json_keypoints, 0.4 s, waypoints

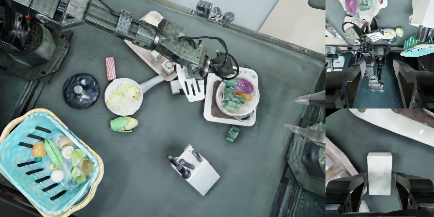R -57 11 32, 1 -4 -100, 83 55 -2, 36. L -7 242 287, -1 -82 -57, 100 0 -1, 46. Camera 153 38 757, -16 -8 -98, -37 93 -1
{"right": {"points": [-57.8, 15.6, 152.0, -80.7, -4.7, 32.6, -33.6, 26.3, 31.6]}, "left": {"points": [-5.6, 340.4, 355.3, 26.5, 241.7, 286.5, -39.6, 241.8, 287.4]}}

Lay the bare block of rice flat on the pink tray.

{"right": {"points": [-69.6, -6.2, 222.5, -78.3, -11.5, 102.5, -60.3, -2.7, 102.5]}, "left": {"points": [-6.5, 332.0, 346.2, 27.2, 236.4, 273.9, -39.2, 236.4, 273.5]}}
